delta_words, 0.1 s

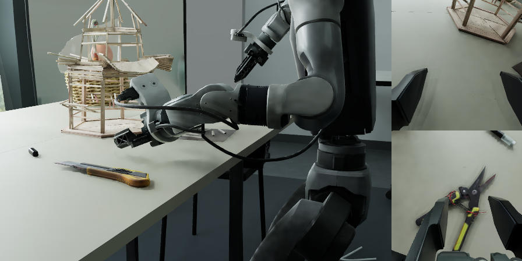R 111 96 1264, -62 78 7, 9 -2 100, 44. L -105 164 855, -53 32 79, 78 -18 60, 83. Camera 199, 0 18 98, 100 0 0

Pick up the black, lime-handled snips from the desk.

R right 13 up 6 away 17 tipnear 1 cw 3 tipright 2
